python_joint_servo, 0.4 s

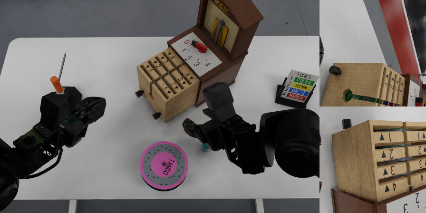R joints -51 -57 66 -124 -95 39 -47, 462 -99 133, 61 29 -74, 46 -89 3, 47. L joints -2 52 -17 -124 44 35 2, 502 163 142, 75 -47 -47, -56 -83 -6, 0. Camera 139 -4 858, 44 1 -90, 0 -100 -1
right.servo_j([-0.887, -0.999, 1.146, -2.164, -1.653, 0.679, -0.825])
right.gripper.move(0.047)
left.servo_j([-0.039, 0.906, -0.298, -2.163, 0.775, 0.611, 0.040])
left.gripper.move(0.000)

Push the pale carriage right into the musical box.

right.servo_j([-0.655, -1.125, 1.215, -2.276, -1.395, 0.409, -0.820])
right.gripper.move(0.048)
left.servo_j([-0.399, 0.830, -0.492, -2.029, 0.744, 0.841, -0.163])
